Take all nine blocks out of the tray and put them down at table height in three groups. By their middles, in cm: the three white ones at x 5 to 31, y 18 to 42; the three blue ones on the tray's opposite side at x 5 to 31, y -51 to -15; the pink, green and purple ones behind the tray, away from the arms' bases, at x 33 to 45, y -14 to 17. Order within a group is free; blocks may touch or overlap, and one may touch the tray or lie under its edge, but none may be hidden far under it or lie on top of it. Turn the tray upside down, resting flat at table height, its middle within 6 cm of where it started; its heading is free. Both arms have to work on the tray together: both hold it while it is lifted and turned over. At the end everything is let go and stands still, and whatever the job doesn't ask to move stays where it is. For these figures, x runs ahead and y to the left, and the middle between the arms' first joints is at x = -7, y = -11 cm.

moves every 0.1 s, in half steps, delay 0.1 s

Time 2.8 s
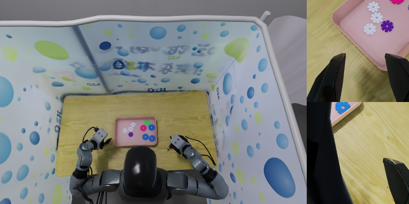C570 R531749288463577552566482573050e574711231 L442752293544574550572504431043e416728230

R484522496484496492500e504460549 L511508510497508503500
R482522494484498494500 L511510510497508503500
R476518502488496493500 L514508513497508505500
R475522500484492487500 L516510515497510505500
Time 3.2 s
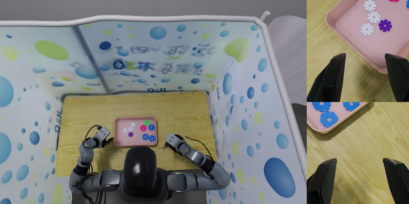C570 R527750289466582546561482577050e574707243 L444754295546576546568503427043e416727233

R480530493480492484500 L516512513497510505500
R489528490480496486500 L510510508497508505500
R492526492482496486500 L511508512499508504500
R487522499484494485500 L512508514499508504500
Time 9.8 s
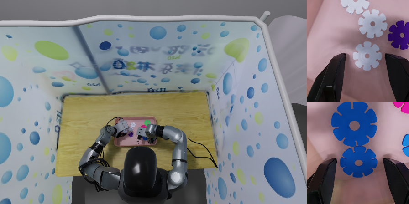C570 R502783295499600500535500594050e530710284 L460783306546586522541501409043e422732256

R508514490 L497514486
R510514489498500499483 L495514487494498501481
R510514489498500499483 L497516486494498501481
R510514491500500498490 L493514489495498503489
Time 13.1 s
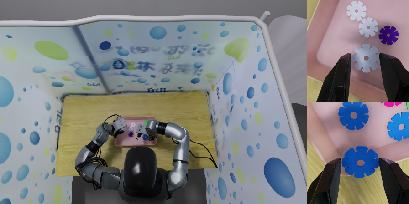C570 R503770296500600499535501594040e533701285 L456770305544587520542500409030e419726257

R522502513 L469500500
R521504511 L467500500
R521504511502502500490 L467500500
R524504513 L467500500
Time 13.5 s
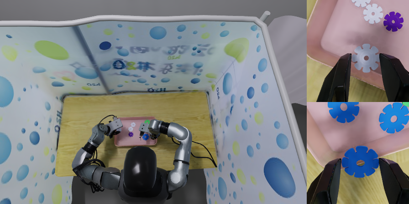C570 R507770298500600500536501593040e536701284 L451770305544587520542500409030e417724254

R524504513 L467500500
R524504513500502498490 L467500500
R524504513 L465500499
R524504513502504500490 L465500499
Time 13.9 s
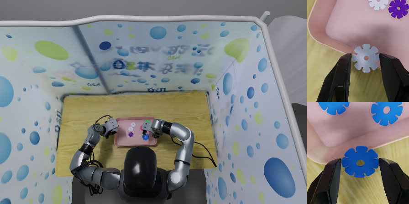C570 R510770299500600498537502593040e538700284 L445771304545587520542499409030e415722251

R525502516 L465500499
R524502515 L465500500
R523504511 L465502499
R524504513501502498490 L465502499
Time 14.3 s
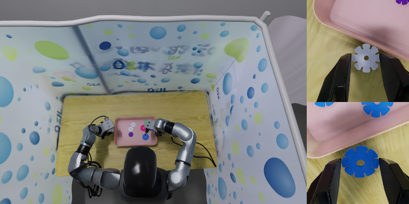C570 R514770301499600500539501592040e540699283 L439771304545587520542499409030e415721250

R522506513 L463506499
R522508513 L463508499
R522508515 L462512497
R524510515500504500490 L462514497
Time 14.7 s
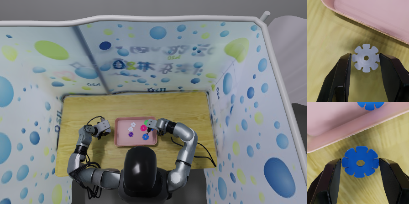C570 R517771303500600499539501592040e541699283 L434772303546586520542499409030e414721249

R522510513 L465512499
R521514511 L466514496
R519518512 L468516496
R521520511 L466518494
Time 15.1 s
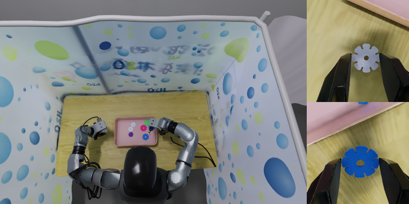C570 R519773304499600498540502592040e543700283 L429774303546586520542499409030e414721249

R519520512503504497490 L464518495
R519520510 L464518495
R519520512 L466518494
R520520514 L465520492
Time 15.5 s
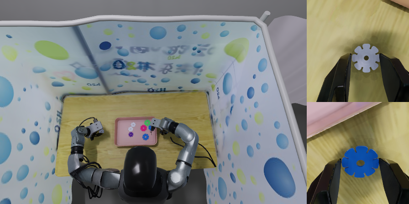C570 R521776305499600499541501591040e543702282 L423776303546586521542500409030e415723249

R519520512 L467520490
R515514509 L477518489
R512514507 L481520490
R514516507 L484522492
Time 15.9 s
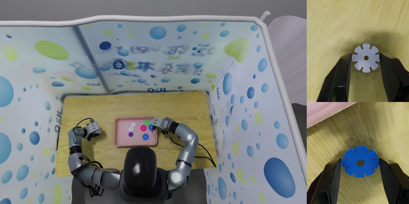C570 R523779306499600500542501591040e543704282 L419777303546586522542500409030e416724251

R514520507 L479524491
R514518507501502498490 L479524489
R512512505 L485518489
R509508504 L491516490
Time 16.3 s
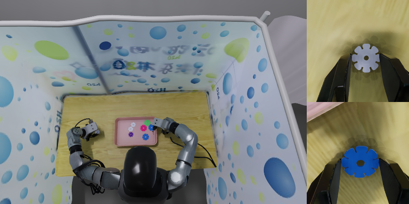C570 R524781306499600500542501591040e543705282 L416780303546586522542501409030e417726253

R507506502 L496512491
R509510502500500498504 L498514492496500501504
R509512504 L498518492
R509514504501500498490 L500518494
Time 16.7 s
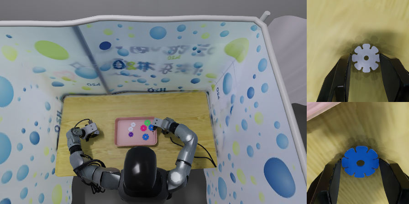C570 R524782306499600499542501591040e543706282 L416781302546586522542500409030e418726254

R509512502 L498518492
R509508502501500498514 L498514492496502501514
R507506504501500498511 L499510494496502501511
R507504504501500498506 L498508492496500501506
